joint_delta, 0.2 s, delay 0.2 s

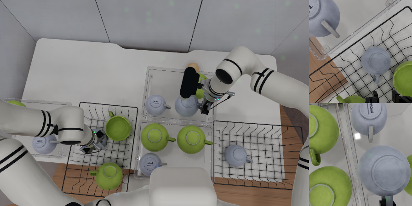R joints 99 73 8 70 -59 66 -28, 357 -101 207, 0 0 -100, 99 -15 0, 10. L joints -82 -42 14 -129 101 -36 -137, 190 285 155, -2 5 -100, 82 -57 -4, 31. Camera 104 59 1032, 29 3 -96, 9 -100 0

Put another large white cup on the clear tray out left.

R490516495492492486494490 L542508504492571533487501
